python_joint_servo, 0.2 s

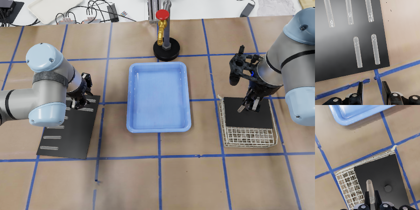R joints 85 -98 114 -108 -90 -75, 436 -281 228, 0 0 -100, 93 -36 0, 10. L joints -88 -100 -118 -44 90 -72, 526 266 112, 14 1 -99, 96 -27 13, 31. Camera 176 -17 806, 41 2 -91, -2 -100 -3
right.servo_j([1.477, -1.704, 1.991, -1.881, -1.568, -1.303])
right.gripper.move(0.010)
left.servo_j([-1.527, -1.743, -2.059, -0.766, 1.577, -1.257])
left.gripper.move(0.031)

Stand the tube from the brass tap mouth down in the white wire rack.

right.servo_j([1.337, -1.841, 2.170, -1.922, -1.562, -1.742])
right.gripper.move(0.000)
left.servo_j([-1.445, -1.852, -2.020, -0.837, 1.576, -1.300])
left.gripper.move(0.030)
